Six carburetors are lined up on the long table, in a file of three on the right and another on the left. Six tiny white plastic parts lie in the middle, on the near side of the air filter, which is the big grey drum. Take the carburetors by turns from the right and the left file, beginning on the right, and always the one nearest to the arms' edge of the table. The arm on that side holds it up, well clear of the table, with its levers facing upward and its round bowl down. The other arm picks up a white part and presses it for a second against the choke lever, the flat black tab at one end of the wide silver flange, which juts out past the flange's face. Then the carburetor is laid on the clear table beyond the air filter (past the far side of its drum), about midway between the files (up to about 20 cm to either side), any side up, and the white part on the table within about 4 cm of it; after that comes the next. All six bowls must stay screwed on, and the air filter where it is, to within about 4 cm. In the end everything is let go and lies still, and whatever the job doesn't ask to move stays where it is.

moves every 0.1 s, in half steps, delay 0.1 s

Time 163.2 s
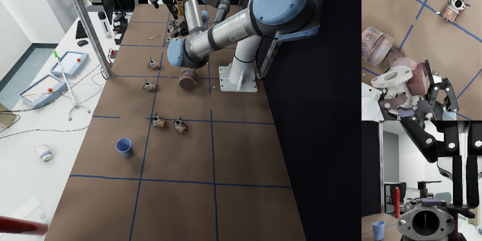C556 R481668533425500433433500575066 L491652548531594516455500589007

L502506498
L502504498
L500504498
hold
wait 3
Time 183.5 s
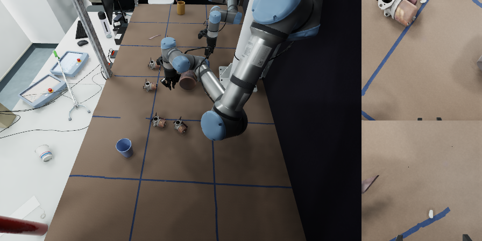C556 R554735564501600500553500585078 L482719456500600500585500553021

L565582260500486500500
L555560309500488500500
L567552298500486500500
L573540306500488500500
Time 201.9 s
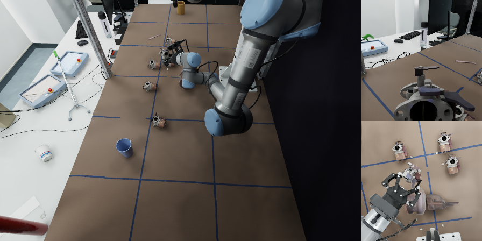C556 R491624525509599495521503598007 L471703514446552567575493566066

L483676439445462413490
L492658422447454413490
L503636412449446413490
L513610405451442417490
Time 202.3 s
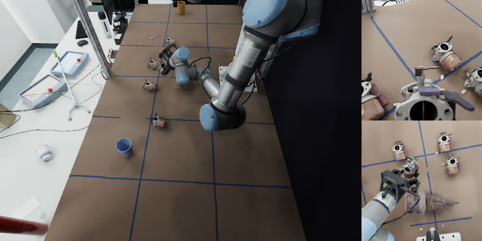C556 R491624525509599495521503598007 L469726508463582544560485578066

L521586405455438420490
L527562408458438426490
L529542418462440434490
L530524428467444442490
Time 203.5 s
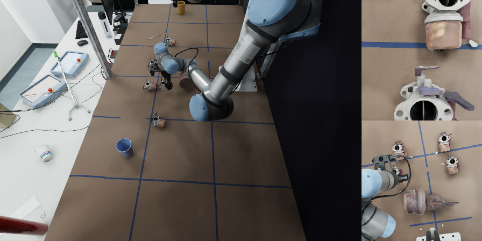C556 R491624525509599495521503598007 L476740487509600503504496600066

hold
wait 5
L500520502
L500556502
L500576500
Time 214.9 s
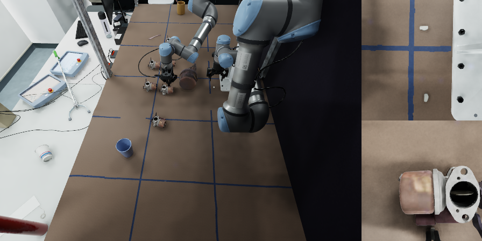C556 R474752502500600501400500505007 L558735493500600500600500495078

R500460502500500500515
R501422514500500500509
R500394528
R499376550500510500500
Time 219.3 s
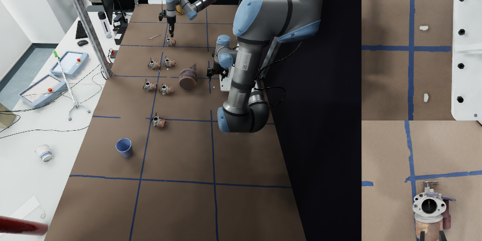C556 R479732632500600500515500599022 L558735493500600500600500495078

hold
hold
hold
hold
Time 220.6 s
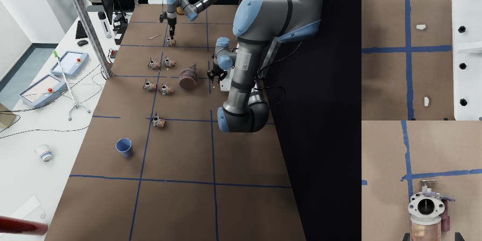C556 R479737633500600500513500599066 L558740494500600500600500491032

R502542500500500498519 L498534502500502500494
R502538500500500498505 L498532502
R500534498 L498530502
R500532498 L498528500
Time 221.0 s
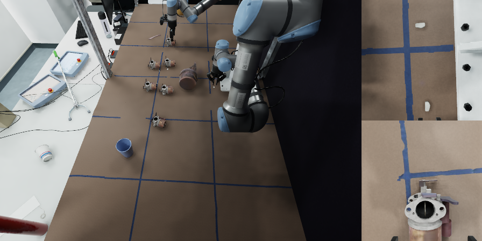C556 R480742633500600500513500599088 L558744494500600500599500489020

R500526498 L500522500
R500524498 L500520500
R500522498 L500520500
R500522498 L500518500
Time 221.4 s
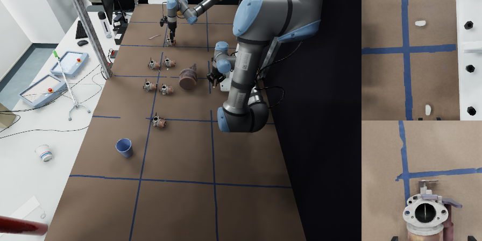C556 R480745633501600500513500599088 L558747494500600500599500489020

R500520498 L500518500
R500520498 L500516500
R500518498 L500516500
R500516498 L500514500
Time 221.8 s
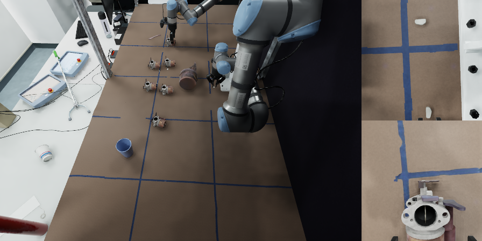C556 R480747633501600500513500599088 L558749494500600500599500489020

R500514498 L500514500
R500512498 L500510500
R500512498 L500510500
R500510498 L500508500
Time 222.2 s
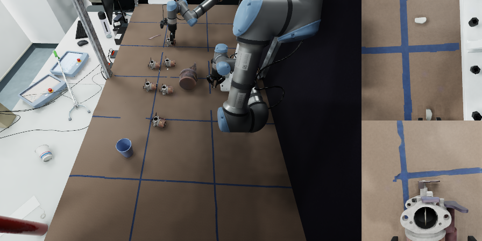C556 R480749633501600500513500599088 L558750494500600500599500489020

R500510498 L500508500
R500510498 L500508500
R500510498 L502508500
R500510498 L502508500
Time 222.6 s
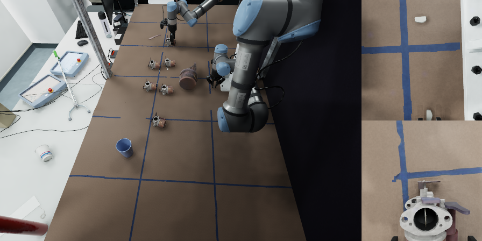C556 R480750633501600500513500599088 L558751494500600500599500489020

R500510498 L502508500
R500510500 L500510500
R500512500 L500510500
R500512500 L500510500
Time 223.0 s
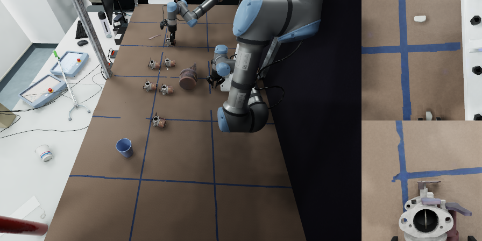C556 R480751633501600500513500599088 L558752494500600500599500489020

R500510498 L500508500
R500508498 L500506500
R500506498
R500504498
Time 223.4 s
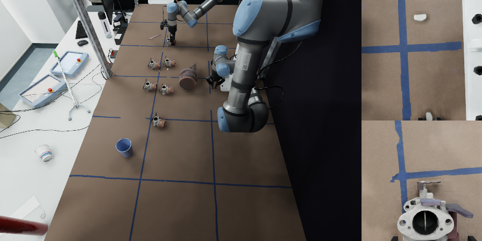C556 R480752633501600500513500599088 L558753494500600500599500489020

hold
hold
hold
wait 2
R502498500500500500460 L500500500500500500479
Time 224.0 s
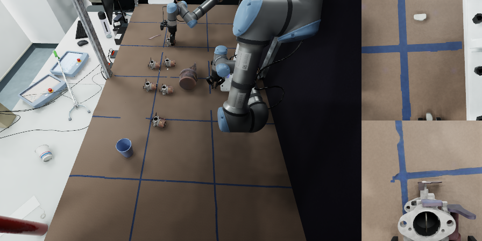C556 R480752633501600500513500599088 L558753494500600500599500489020

R500498500500500500460 L500500500500500500479
R500498500500500500460 L500500500500500500479
hold
R500498500500500500460 L500500500500500500493
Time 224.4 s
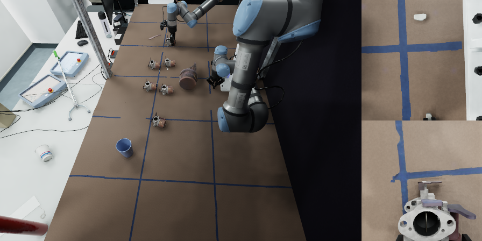C556 R480752633501600500513500599071 L558753494500600500599500489007

R500498500500500500460 L500500500500500500493
R500498500500500502460 L500500500500500500493
R500500500500500502460
hold
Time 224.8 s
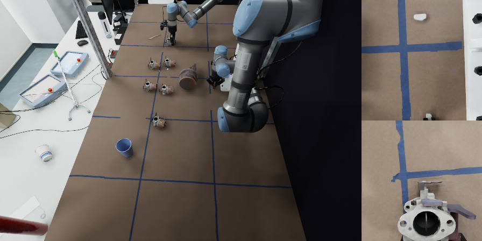C556 R480752633501600500513500599066 L558753494500600500599500489007

hold
hold
hold
hold
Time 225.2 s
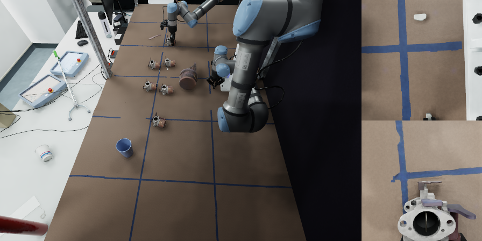C556 R480752633500600500513500599066 L558753494500600500599500489007

hold
R500486500 L500474500
R500472502 L500450500
R500448502498496502490 L500406500500492500493
R498428502498492506490 L500370500500482500493
R498418496495478516490 L498354500500468500493
R497414490493468524490 L498346500500454500493
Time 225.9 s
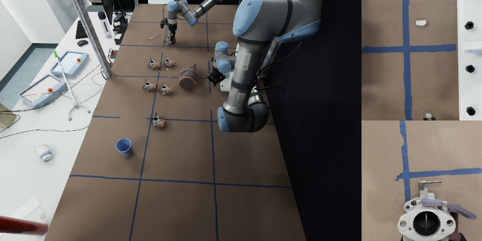C556 R480747633499600500511500599066 L558744494500600500600500492007

R497414474490458533490 L494348502500446500493
R498414456488454539490 L492352504500440500493
R498412434486452543490 L479358515500438500493
R501412414486450545490 L467364526500438500493
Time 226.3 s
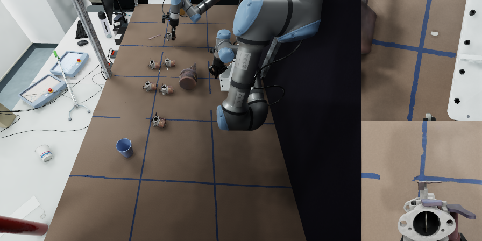C556 R479737630487599495496504600066 L558726495500600499599500513007

R500412400485452547490 L448372543500442498493
R502410392485452549490 L435378556498444498493
R502408388483454551490 L420386569496446496493
R501408384483456551490 L410390577496448496493
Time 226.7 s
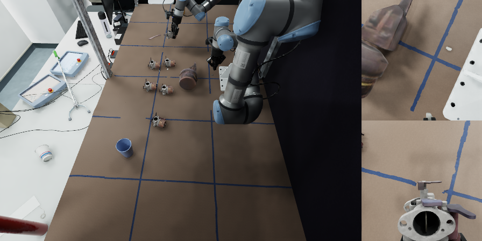C556 R479727619470594485474508596066 L552711499501600499593500537007

R503406382481458551490 L405396583494448494493
R503404380479460553490 L399396588494450492493
R503402378477464553490 L397396590491450490493
R503400376475466555490 L393394592491448488493
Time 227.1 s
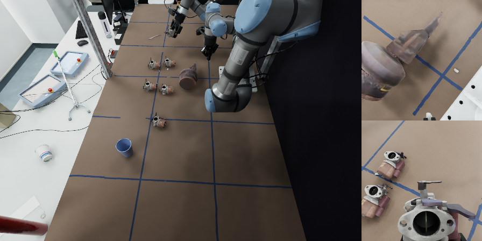C556 R479716605455584471456507589066 L542698509504600497583499556007

R505398374473468556490 L391392594489448487493
R505396372473470556490 L389392596489446485493
R505418402478478543490 L414416573491458488493
R504416398476480543490 L412414575491456486493
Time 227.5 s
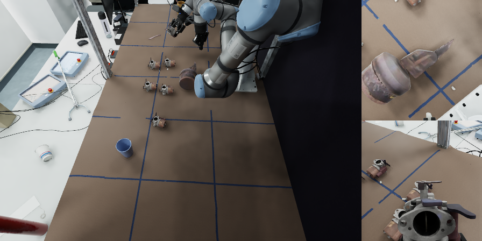C556 R480704590442568455442504582066 L529686520510599494569497573007

R504414394474482544490 L410410577491456486493
R503404382471484548490 L399400588489450483493
R505398372467484552490 L389390596489446481493
R502420400474490540490 L412412577491456484493
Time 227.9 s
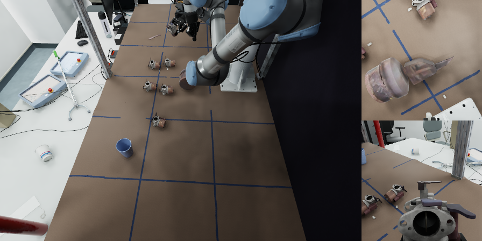C556 R480693576435551444435501576066 L518676530517598493554497584007

R504416398472492540490 L410408579491454484493
R504414394470494540490 L407406583491452484493
R503404382464496542490 L395396592491448484493
R503422406472498534490 L416416575493458488493
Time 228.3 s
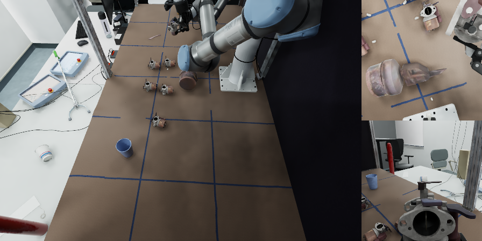C556 R481683563430532436432499573066 L507665540525596493536498593007

R504418400468500534490 L410410579493456488493
R505422406470502530490 L416414575495458488493
R505420402468504530490 L412414577495456490493
R502440426475504521490 L433432558498466492493
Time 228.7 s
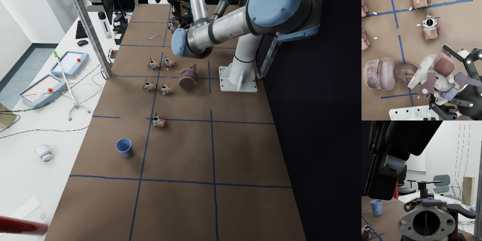C556 R481673551427512433432499573066 L496655549532595495517499598007

R501460450483504515490 L454452539498476496493
R500478472490502509490 L473470522500486498493
R499490486496500504490 L487484511500494500493
R500496492 L492490506
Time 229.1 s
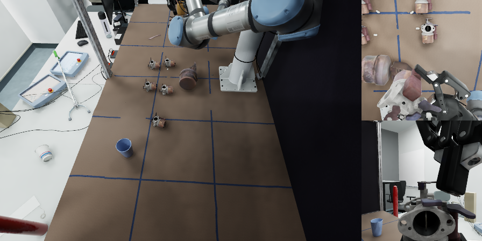C556 R481667544426501433433500574066 L490649555534594498506500600007

R500498496 L496492504
L496494502
L498496500
hold
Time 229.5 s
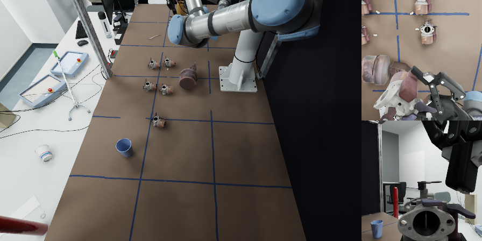C556 R481666543426500433433500574066 L489648556534594498505500600007

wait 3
L506504500
L508506502
L510510501
L512514501
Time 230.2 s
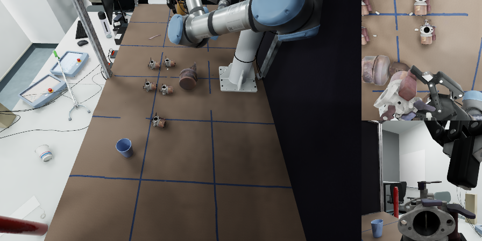C556 R481666543426501433433500574066 L489647556534594499505499600007

L512514501
L510514501
L508514502
L508514500
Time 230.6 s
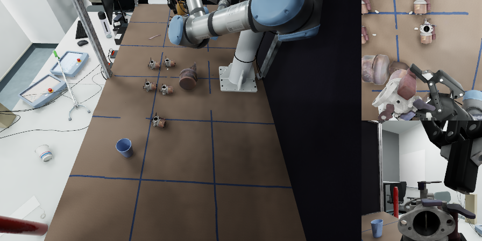C556 R481666543426501433433500574066 L490648556534594499505500600007

L506514500
L506514500
L506514500
L504514500
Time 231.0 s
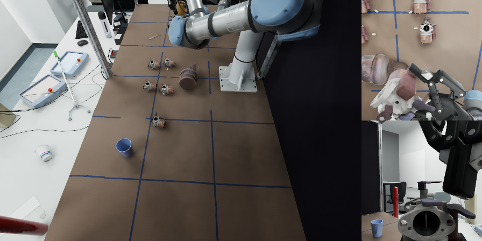C556 R481666543426501433433500574066 L491649556534594499505500600007

L504514500
L504514498
L504514498
L506514498
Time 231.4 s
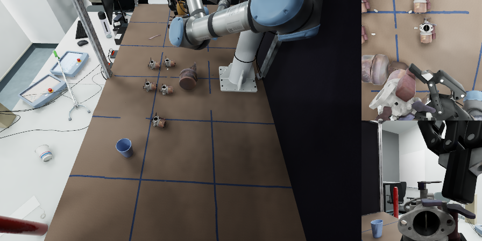C556 R481666543426501433433500574066 L491650556534594499505500600007

L506514500
L506514500
L504512500
L502510500
